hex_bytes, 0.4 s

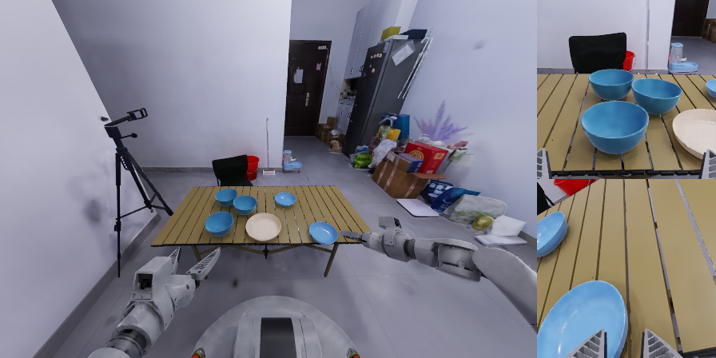R 358 566 464, -35 62 71, 87 48 1, 28. L -225 450 303, 2 36 93, 100 -2 -2, 119. Base. Camera 629, 0 50 86, 100 0 0

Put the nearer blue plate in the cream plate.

828812A067EE81F7FAD49800800800800800800030800800800
